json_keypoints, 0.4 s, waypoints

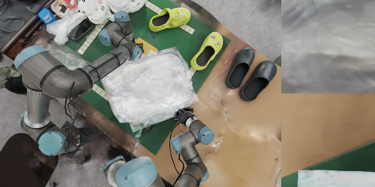R 528 -194 19, 25 47 -85, -88 47 0, 0. L 619 205 9, -28 -41 -87, -83 56 0, 88. Camera 325 -60 1138, 13 9 -99, 58 -81 0
{"right": {"points": [498.2, -249.7, 120.7, 536.7, -198.3, 18.8, 518.7, -188.8, 18.8]}, "left": {"points": [652.1, 253.8, 113.3, 574.1, 234.8, 9.1, 663.4, 174.7, 8.8]}}

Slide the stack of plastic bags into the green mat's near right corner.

{"right": {"points": [504.5, -267.8, 120.8, 540.5, -214.6, 18.9, 522.3, -206.0, 19.0]}, "left": {"points": [627.4, 242.9, 114.1, 550.8, 219.4, 10.0, 642.8, 164.5, 9.7]}}
